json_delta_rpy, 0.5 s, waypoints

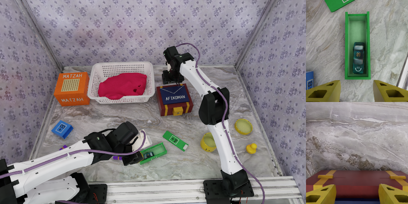R 532 -103 103, 36 5 -93, 12 -99 0, 45. L 138 71 111, 19 -48 -86, -93 -36 0, 33. Camera -122 35 848, 57 -4 -82, -4 -100 2

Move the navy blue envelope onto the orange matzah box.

{"right": {"position": {"x": -3.2, "y": -6.0, "z": -15.7}, "rotation": {"roll": -0.6, "pitch": 3.1, "yaw": 0.0}, "grip": 0.49}, "left": {"position": {"x": 0.3, "y": -0.8, "z": 0.2}, "rotation": {"roll": -0.2, "pitch": -0.1, "yaw": 0.1}, "grip": 0.34}}
